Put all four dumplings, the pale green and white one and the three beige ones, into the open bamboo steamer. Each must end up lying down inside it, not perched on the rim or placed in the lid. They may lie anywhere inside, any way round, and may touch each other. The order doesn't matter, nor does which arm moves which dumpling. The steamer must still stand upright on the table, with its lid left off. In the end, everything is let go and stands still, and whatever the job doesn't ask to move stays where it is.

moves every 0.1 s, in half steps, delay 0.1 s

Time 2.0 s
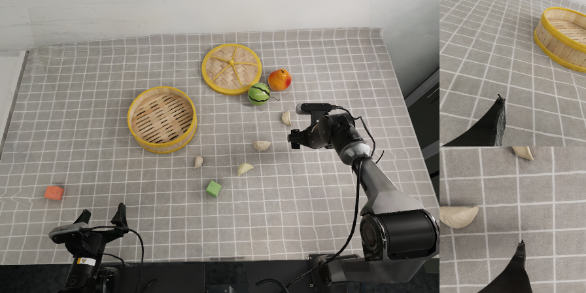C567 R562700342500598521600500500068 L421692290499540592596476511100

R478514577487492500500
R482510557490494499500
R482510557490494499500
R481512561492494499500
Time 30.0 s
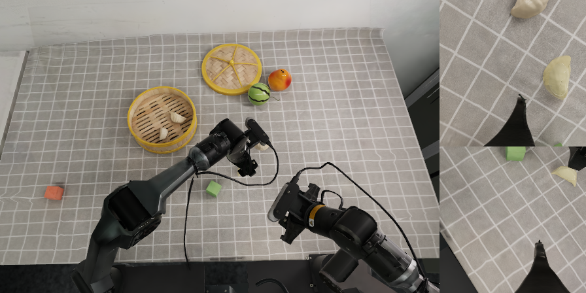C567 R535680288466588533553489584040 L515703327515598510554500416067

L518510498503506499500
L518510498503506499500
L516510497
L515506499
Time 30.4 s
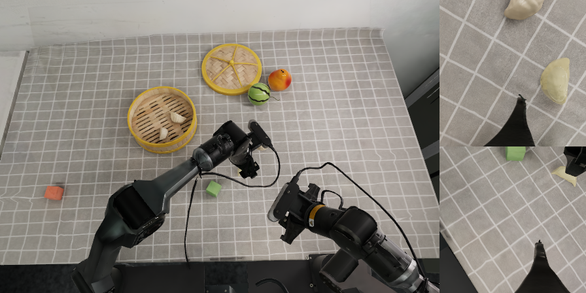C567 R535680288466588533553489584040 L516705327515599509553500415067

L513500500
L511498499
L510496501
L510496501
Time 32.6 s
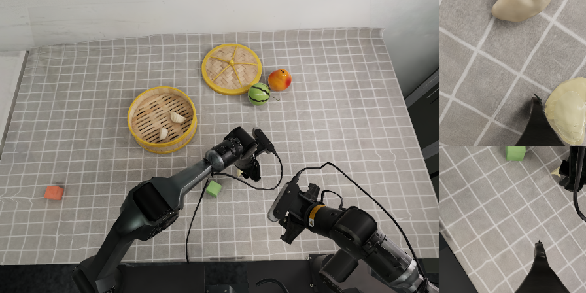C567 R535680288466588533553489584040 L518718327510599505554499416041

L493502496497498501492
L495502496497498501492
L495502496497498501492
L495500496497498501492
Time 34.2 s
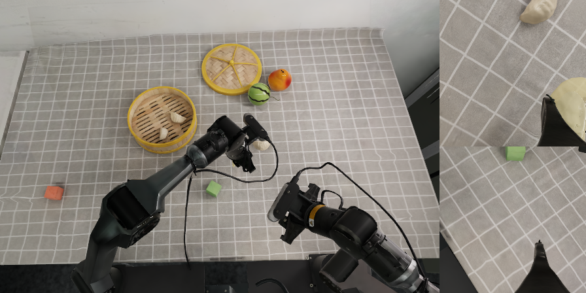C567 R535680288466588533553489584040 L513700330517598512559500419024

hold
L504494501
L506492502
L508492503
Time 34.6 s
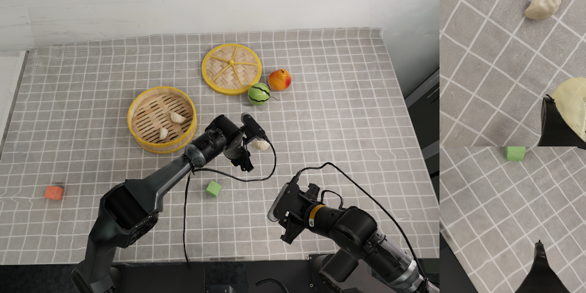C567 R535680288466588533553489584040 L512700330517598512559500419024

L506494502
L506496502
L505496504
L503498503
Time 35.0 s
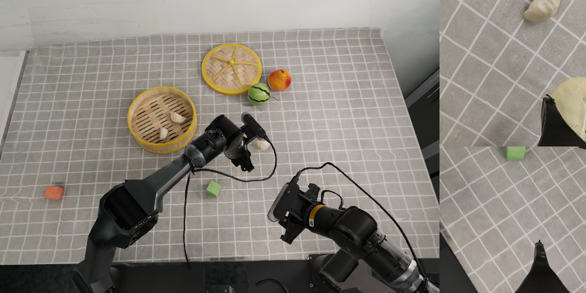C567 R535680288466588533553489584040 L513700330517598513559500419024

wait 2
L478478520504504499500
L454458537509506499500
L436458550511508499500
L423470558509506503500
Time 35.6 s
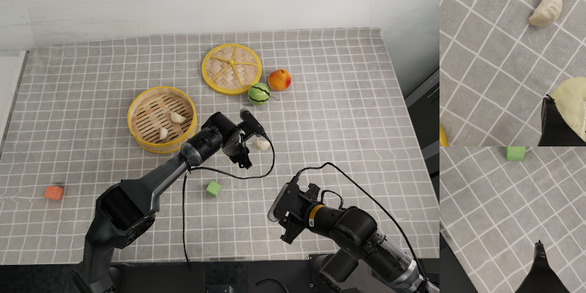C567 R535680288466588533553489584040 L509694335520597517557503418024

L420488555506506506500
L442502535502506507500
L442506533502506507500
L436504537502506507500
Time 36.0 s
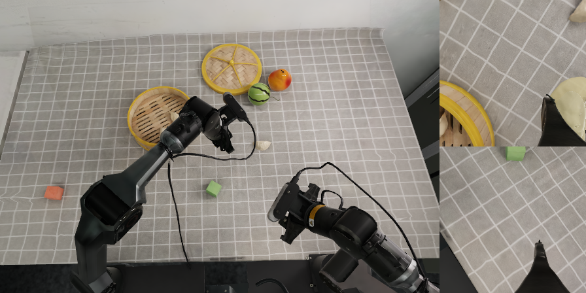C567 R535680288466588533553489584040 L499692343519596520555507417024

L425504546503508510500
L442504535502506507500
L442504535502506507500
L438504540502506507500
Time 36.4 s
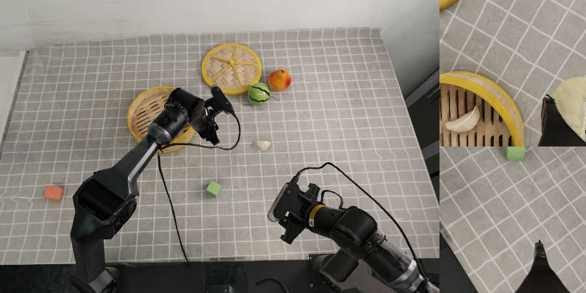C567 R535680288466588533553489584040 L489692350517596522553510416024

L429504547504506508500
L443506536502504507500
L442512535499504508500
L438516540501506509500
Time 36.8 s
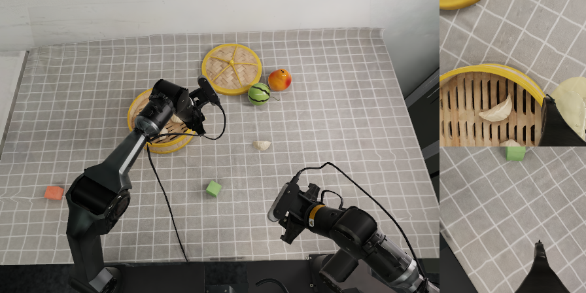C567 R535680288466588533553489584040 L480690357515595526551515415024

L429518547501508511500
L442518533499506508500
L442520535499506508500
L436522537501508509500
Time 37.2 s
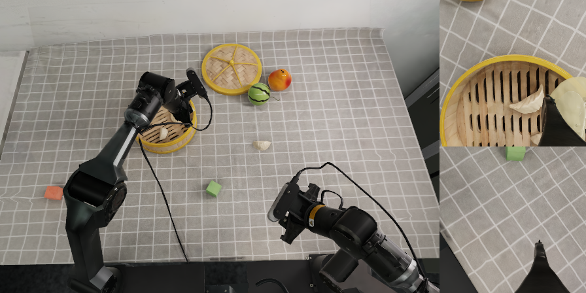C567 R535680288466588533553489584040 L470690365513595529547520414024

L429524547501508511500
L445522536499506508500
L443526536499506508500
L439534536499508510500
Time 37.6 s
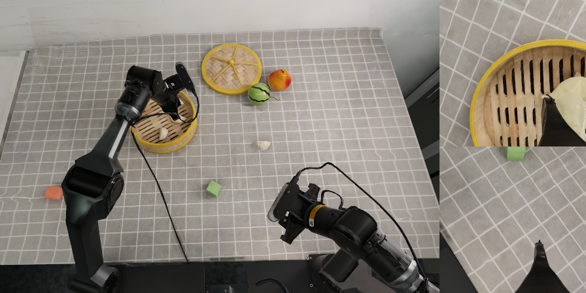C567 R535680288466588533553489584040 L462691372511594531545523414024

L431538542498510512500
L445534530497508509500
L455544521493508508500
L463552515490508509500
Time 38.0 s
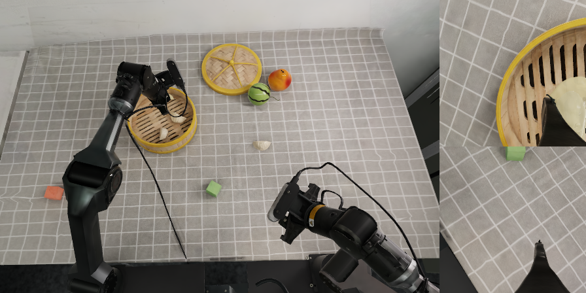C567 R535680288466588533553489584040 L453696379508594532539526412024

L471558511490508509500
L472556507491508508500
L476542502492506506500
L482536502492504504500
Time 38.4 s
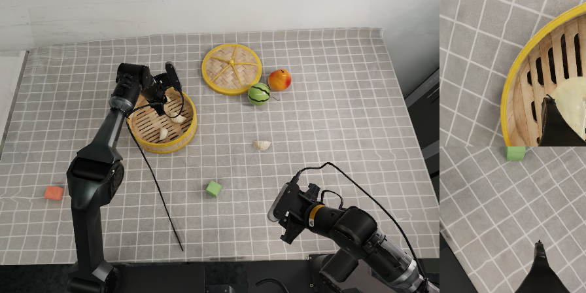C567 R535680288466588533553489584040 L451702380507596529535525410024

L487532502492502504500
L490534499492502504500
L489536494492502504500
L489534494490502503500
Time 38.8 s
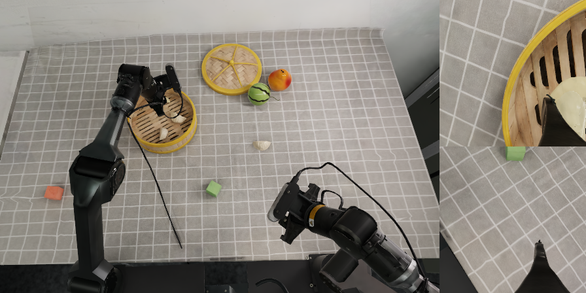C567 R535680288466588533553489584040 L451704381507596528534524409024

L489536494490502503500
L489536494490502503500
L490528492492502504517
L490520492492500504517
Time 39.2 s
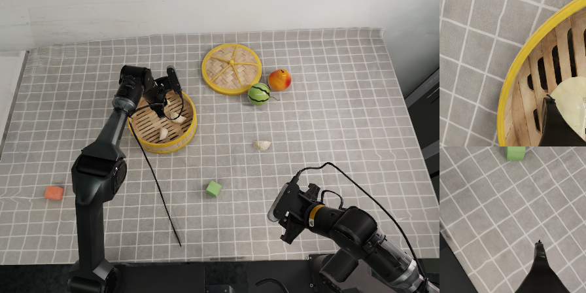C567 R535680288466588533553489584040 L451707381506596526534523409030

L490516492495500502509
L487516494495500502500
L487518494495500502500
L489516494495500502500
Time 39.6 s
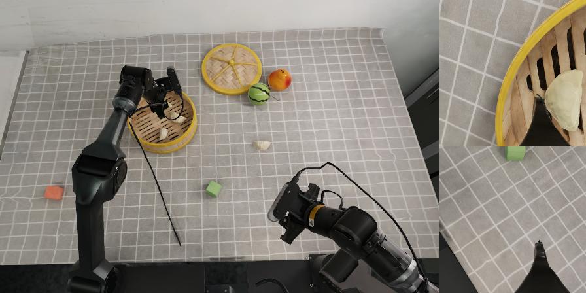C567 R535680288466588533553489584040 L451708381506596526534522408039

L491514495
L493512496
L496510494
L498508495
